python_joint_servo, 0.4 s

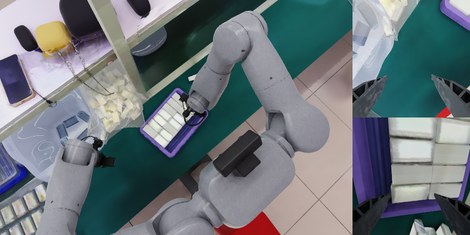R joints 20 -84 -74 -115 81 18 -13, 310 -124 38, 20 1 -98, 96 18 20, 77. L joints -33 -29 64 -103 -66 49 -26, 348 333 132, 0 0 -100, -77 -63 0, 81. Camera 120 124 1089, 18 -15 -97, -64 -77 0
right.servo_j([0.350, -1.471, -1.296, -2.013, 1.419, 0.322, -0.229])
right.gripper.move(0.077)
left.servo_j([-0.570, -0.500, 1.122, -1.805, -1.155, 0.847, -0.456])
left.gripper.move(0.081)

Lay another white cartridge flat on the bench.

right.servo_j([0.423, -1.459, -1.290, -2.072, 1.428, 0.329, -0.219])
right.gripper.move(0.083)
left.gripper.move(0.082)
